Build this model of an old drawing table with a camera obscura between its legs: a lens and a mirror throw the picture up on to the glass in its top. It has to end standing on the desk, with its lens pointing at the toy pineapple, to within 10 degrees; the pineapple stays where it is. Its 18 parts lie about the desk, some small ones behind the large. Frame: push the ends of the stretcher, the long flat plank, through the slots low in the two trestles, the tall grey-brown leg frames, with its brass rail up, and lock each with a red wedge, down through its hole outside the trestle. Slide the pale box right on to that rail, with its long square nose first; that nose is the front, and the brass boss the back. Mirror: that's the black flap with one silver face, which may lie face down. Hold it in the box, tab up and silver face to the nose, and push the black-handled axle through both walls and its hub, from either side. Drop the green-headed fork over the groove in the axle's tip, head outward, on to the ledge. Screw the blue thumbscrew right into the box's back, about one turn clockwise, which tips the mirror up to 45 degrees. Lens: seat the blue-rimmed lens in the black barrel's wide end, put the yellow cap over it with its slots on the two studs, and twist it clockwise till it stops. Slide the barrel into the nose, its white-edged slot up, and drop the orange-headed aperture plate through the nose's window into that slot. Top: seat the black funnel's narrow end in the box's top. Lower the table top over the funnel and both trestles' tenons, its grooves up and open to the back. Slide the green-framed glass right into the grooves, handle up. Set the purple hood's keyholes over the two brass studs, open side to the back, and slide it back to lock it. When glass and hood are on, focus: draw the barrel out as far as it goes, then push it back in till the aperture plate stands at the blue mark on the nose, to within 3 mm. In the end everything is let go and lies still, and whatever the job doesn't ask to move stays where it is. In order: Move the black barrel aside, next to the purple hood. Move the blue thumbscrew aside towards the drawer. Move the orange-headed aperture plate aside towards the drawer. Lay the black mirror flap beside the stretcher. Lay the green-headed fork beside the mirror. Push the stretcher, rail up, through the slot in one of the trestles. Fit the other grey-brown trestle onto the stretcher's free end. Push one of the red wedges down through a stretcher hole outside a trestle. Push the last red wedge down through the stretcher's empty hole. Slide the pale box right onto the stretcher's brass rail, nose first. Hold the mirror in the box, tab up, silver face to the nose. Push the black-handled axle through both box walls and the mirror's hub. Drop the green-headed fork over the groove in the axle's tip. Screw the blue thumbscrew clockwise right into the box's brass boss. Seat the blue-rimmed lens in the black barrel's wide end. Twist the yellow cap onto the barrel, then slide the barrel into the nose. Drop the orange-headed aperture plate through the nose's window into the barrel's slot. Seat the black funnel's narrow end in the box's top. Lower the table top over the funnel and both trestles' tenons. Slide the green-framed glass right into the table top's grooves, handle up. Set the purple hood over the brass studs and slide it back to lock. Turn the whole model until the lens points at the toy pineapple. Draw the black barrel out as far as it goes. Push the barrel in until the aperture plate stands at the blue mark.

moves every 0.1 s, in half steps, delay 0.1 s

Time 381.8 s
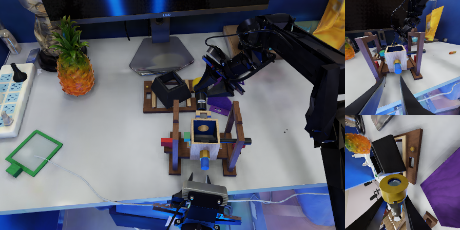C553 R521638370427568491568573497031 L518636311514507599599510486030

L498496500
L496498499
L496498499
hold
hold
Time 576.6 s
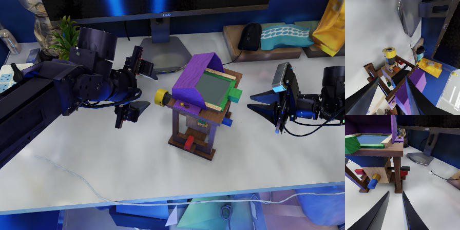C553 R551633359415535539542501591026 L492616354549569554529429564055

L496502499
L496502499
L496502499
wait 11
L502526515502500499500
L502552532503500497500
L503548528
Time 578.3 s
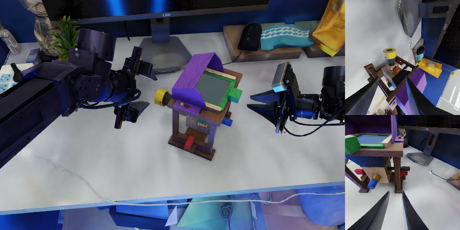C553 R551633359415535539542501591026 L492619356550567555529428563055

L503554528502500499500
L508548533505500497500
L505542528
L509538523502500499500
L514524526
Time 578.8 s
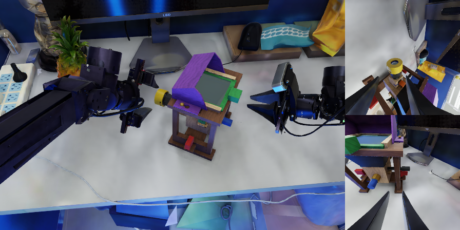C553 R551633359415535539542501591026 L492630361550567555528428563055

L516524525
L516526517
L517520515
L517518513
L514516512
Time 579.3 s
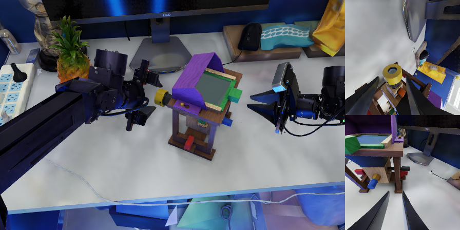C553 R551633359415535539542501591026 L495634366551566556528426561055

L512514509
L511516507
L511518507
L511518507
L509514504
